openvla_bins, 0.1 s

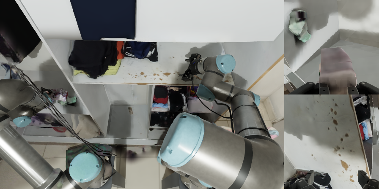R 233 -148 939, -31 -9 95, -37 93 -4, 88. L -620 1 1181, 50 -21 84, 16 -93 -33, 29. Camera 842, 0 -51 -86

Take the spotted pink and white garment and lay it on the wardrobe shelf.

128 128 128 128 128 128 255 120 119 147 128 124 130 1
